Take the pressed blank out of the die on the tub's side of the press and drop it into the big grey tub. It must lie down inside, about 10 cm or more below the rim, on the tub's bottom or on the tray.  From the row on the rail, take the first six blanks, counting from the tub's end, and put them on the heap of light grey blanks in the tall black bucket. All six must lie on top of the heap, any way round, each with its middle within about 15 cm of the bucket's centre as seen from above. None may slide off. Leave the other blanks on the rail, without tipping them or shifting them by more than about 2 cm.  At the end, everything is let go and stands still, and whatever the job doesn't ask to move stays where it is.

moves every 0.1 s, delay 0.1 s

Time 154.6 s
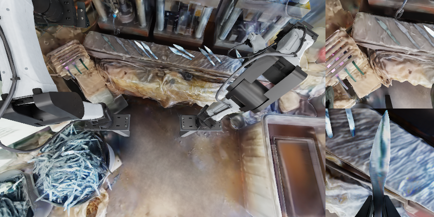C573 R603639349492594534593495536012 L432597356498587550600501502098

R493501504
R486501508501499500490
R467502516503497501490
R450502523504495501490
R431502525506493503490
R422502526508494505490
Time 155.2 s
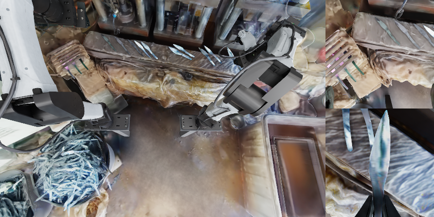C573 R588639354487593535589495545012 L432597356498587550600501502098

R417503518508494507490
R415503513507494508490
R415503504505493508490
R415503497504492507490
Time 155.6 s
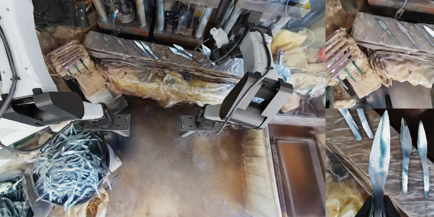C573 R558640356475590537581498558012 L432597356498587550600501502098

R418504486501489505490
R421504478500488502490
R428504468500487499490
R432506460500486498490
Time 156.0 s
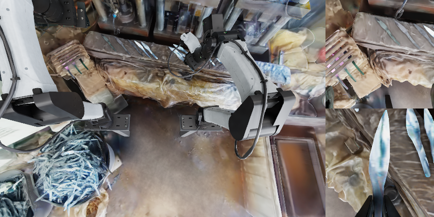C573 R528640347463588529565502576012 L432597356498587550600501502098

R440506451501486497490
R445506447501486497490
R453506441502486498490
R459506437503486499490
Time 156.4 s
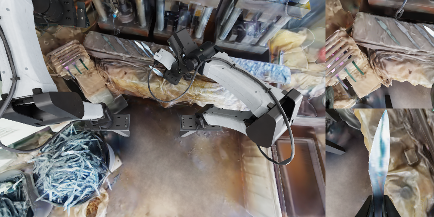C573 R507641325458589517541502591012 L432597356498587550600501502098

R466506435503486500490
R468504436504485501490
R463504440504484502490
R457504442504483503490
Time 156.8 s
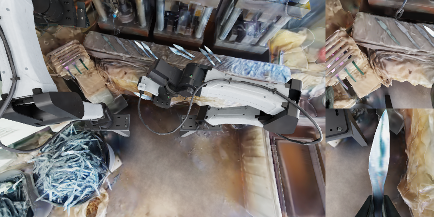C573 R496642298455589504513503599012 L432597356498587550600501502098

R449506443503482504490
R441504441503481506490
R439501436503480509490
R440501430502480511490
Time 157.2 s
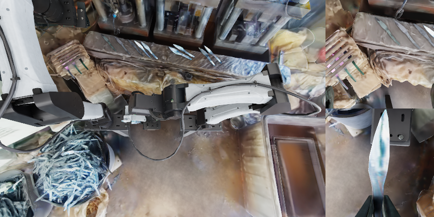C573 R484647275459591491485503599012 L432597356498587550600501502098

R441502432501483511490
R440502436500487511490
R428502448500494512490
R418502457499498512490
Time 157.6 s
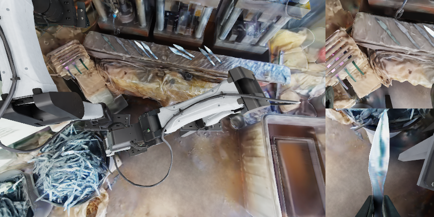C573 R470650253459590482464503593012 L432597356498587550600501502098

R408507468499503513490
R403512475499505513490
R405521478499506512490
R407528481499506512490
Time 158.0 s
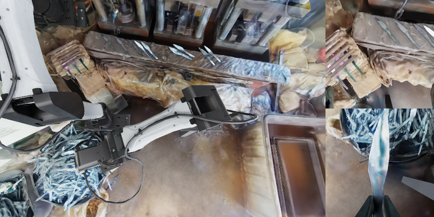C573 R443655241454586479463503593012 L432597356498587550600501502098

R412538484499507512490
R415546488500507511490
R422553492500508511490
R429557494500508511490
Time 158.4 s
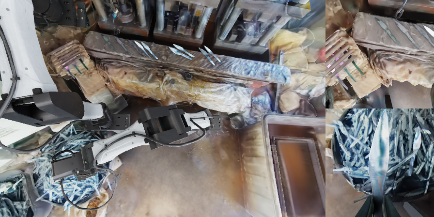C573 R418671234448583479466502594012 L432597356498587550600501502098

R444556497500507510490
R453553499500506509490
R465545501500506508490
R472538502500505507490
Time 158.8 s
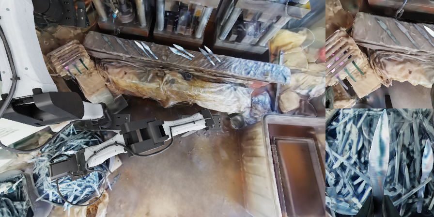C573 R405690232445581480468502595012 L432597356498587550600501502098

R479529503500505507490
R482522502500505507490
R485517503500504506490
R486513503501504506490
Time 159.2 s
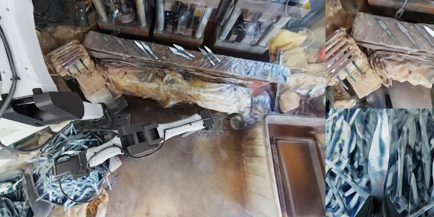C573 R403698232444580480468502595012 L432597356498587550600501502098

R487510504501504506490
R489509504501504505490
R490508504501504505490
R491507504501504505490
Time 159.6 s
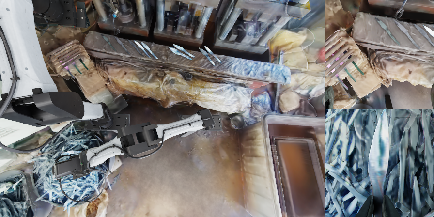C573 R402699231443579479468502595012 L432597356498587550600501502098

R491506505501504504490
R492507505501504504490
R492507505501504504490
R493508505501504504490
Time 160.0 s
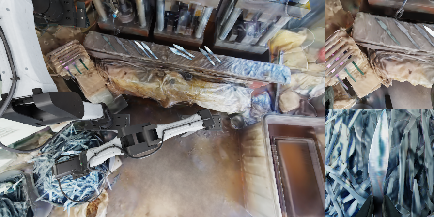C573 R401699231442579479469502595012 L432597356498587550600501502098

R494507505501504503490
R495504504501503502490
R496501502
R497497501
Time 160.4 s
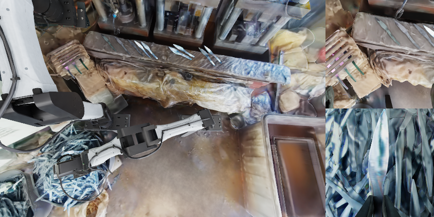C573 R400702232440578482472500596012 L432597356498587550600501502098

R498496500
R499497499
R500498499
hold
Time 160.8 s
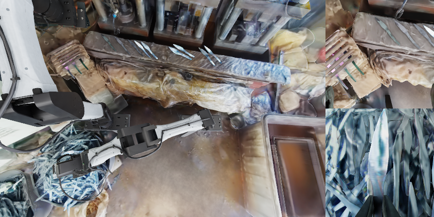C573 R399701232439577482472500596012 L432597356498587550600501502098

hold
hold
R501499500500500500516
R501499500500500500516
R501500500500500500513
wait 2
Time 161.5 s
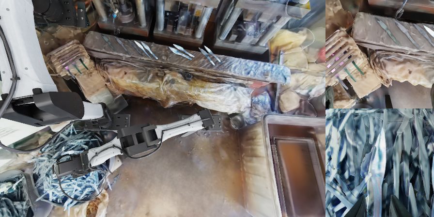C573 R399701232439577482472500596026 L432597356498587550600501502098

hold
R502495500
R503490500
R505476501
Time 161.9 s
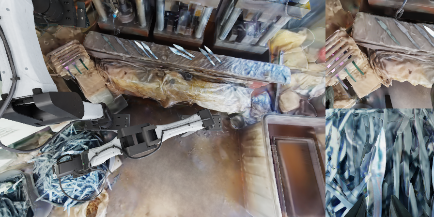C573 R400702233440578483472500596026 L432597356498587550600501502098

R505458501
R510435501499499501507
R515420501499499502507
R530416504500498500500
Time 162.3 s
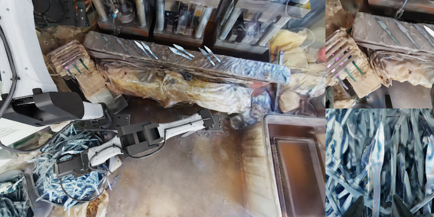C573 R404691234441579483472500596032 L432597356498587550600501502098

R542421506501497498500
R556432509501497495500
R564440510502496494500
R573451511502496493500
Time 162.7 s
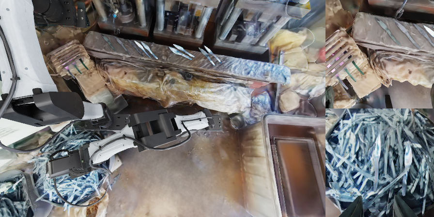C573 R418667239441579483472500596032 L432597356498587550600501502098

R578456511502495493500
R582464512502494493500
R583469514502494493500
R584478518502495492500
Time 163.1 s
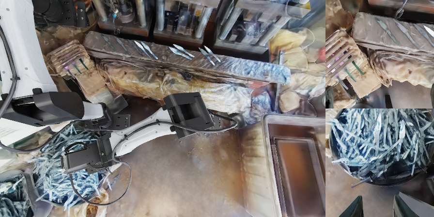C573 R442653245446582484470499595032 L432597356498587550600501502098

R584485520502495492500
R577491530502499492500
R569494539502502493500
R556494555501509493500
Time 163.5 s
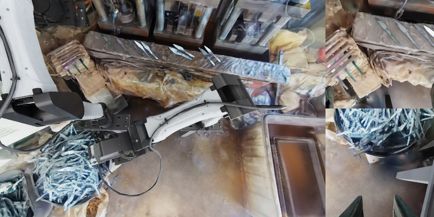C573 R465647254449585485470499595032 L432597356498587550600501502098

R548493567501515494500
R546494572501519494500
R550496570500520493500
R556499567500522492500
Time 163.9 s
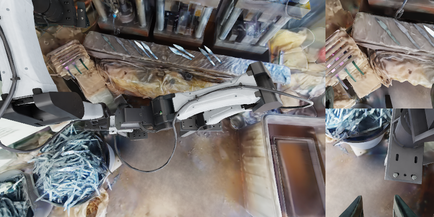C573 R477642279447585497494499600032 L432597356498587550600501502098

R560502563499522492500
R559505559499521492500
R555507557498520491500
R546508559497517492500
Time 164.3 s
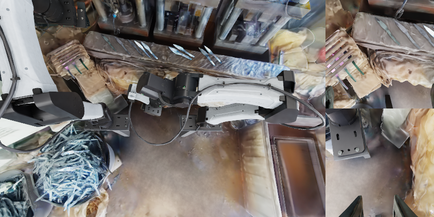C573 R492640304450586514525499597032 L432597356498587550600501502098

R540508560496514493500
R540506560496512495500
R539503558496510497500
R543497556498508500500
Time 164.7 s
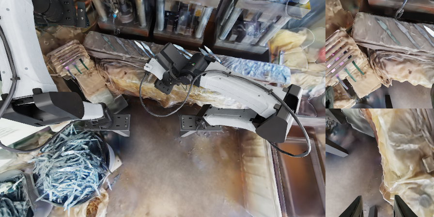C573 R507642329461589524550499586032 L432597356498587550600501502098

R545494554499508502500
R551494548500507502500
R554494544500506502500
R558494539500505500500
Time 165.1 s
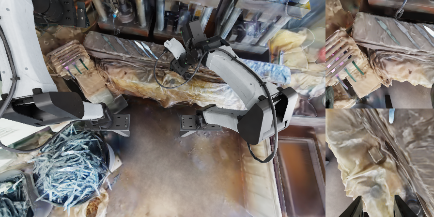C573 R526641350466588533567498574032 L432597356498587550600501502098

R560494536499503499500
R562496532497501497500
R564499529495500496500
R566502522493499496500
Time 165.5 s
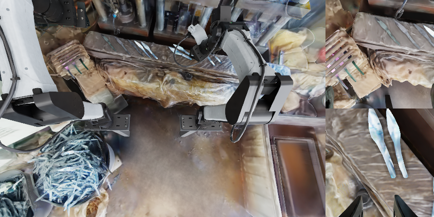C573 R550640365475589537577495564032 L432597356498587550600501502098

R568505516492499496500
R563507507491498497500
R556508500491497499500
R537508494492496500500
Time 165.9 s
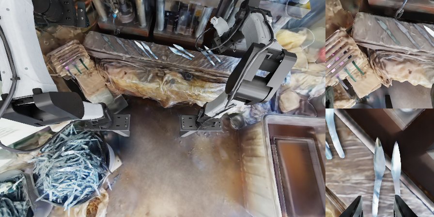C573 R576641373483592534581493559032 L432597356498587550600501502098

R523506492493495501500
R507504490494495502500
R498503492495495503500
R495503492496496503500
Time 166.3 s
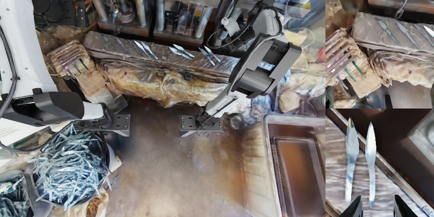C573 R583642373484593532580493560032 L432597356498587550600501502098

R494503493496497503500
R494503493496497503500
R494503493496497503500
R494502495497498503500
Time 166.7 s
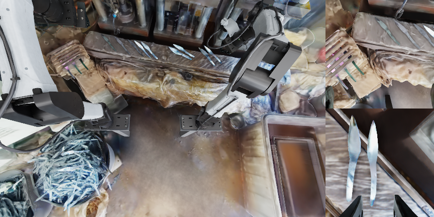C573 R583643372484594530579494561032 L432597356498587550600501502098

R495501497498499503500
R496499499
R497499500
hold
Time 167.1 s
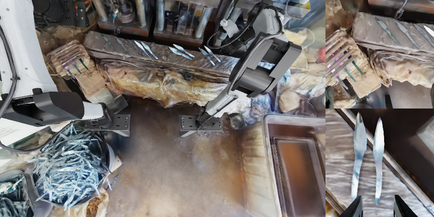C573 R582643371481594528578497562032 L432597356498587550600501502098

hold
hold
hold
hold
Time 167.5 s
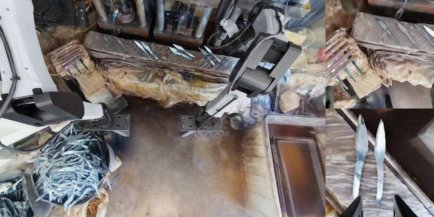C573 R581643371481594528578497562032 L432597356498587550600501502098

R501506500
R501511501
R501521501500502500500
R501530500
R502535501500503500500
R503533503501504499500
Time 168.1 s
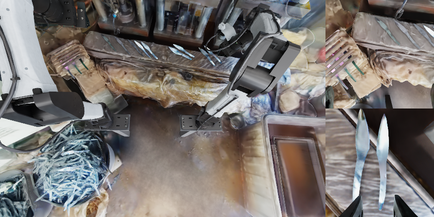C573 R581650370480594527578499562032 L432597356498587550600501502098

R504528505502504498500
R504524505502503498500
R504519505502503498500
R504517503
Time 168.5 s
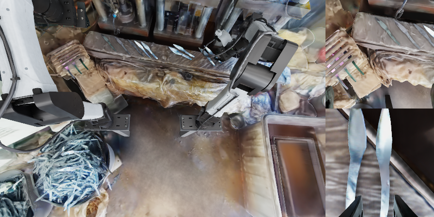C573 R581657371481594528580498561032 L432597356498587550600501502098

R504514502
R503512501
R502509500
R502507499
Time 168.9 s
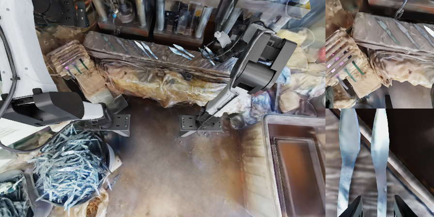C573 R582659372481594529580497560032 L432597356498587550600501502098

R502506498
R502506497
R501506497
R501506497
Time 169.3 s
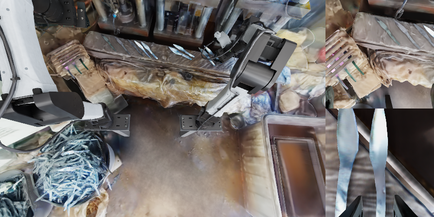C573 R582660372481594530580497560032 L432597356498587550600501502098

R502505498
R502505498
R502505498
R501505498
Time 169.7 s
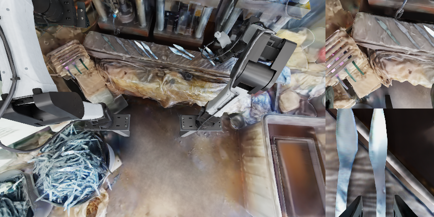C573 R582660372481594530581497559032 L432597356498587550600501502098

R501505498
R502505498
R502505498
R502505498
R501505498
R501505498499499499468
R502505498499500499468
R503505498498500498488
R502504497498500498490
